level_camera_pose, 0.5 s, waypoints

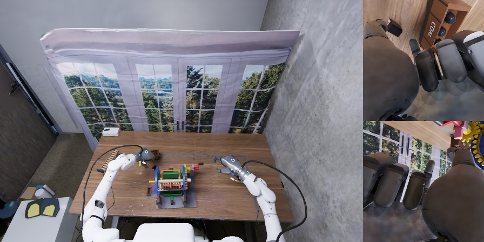R 204 1077 656, -48 81 33, 4 39 -92, 28, tips -72 -142 226, -70 -179 227, -35 -148 128, -15 -150 123, 1 -156 117. L -257 1231 764, -15 98 9, 43 -2 90, 46, tips -62 143 221, -61 198 222, -27 155 120, -5 155 118, 13 161 109. Camera 1312, -1 71 70, 100 1 0
R551769414452581533504539408028t500500500i500500500m500500500r500500500l500500500 L436808441485598509543498590046t500500500i500500500m500500500r500500500l500500500

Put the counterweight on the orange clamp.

R551769414452581533504539408030 L443808442480597511546499589048
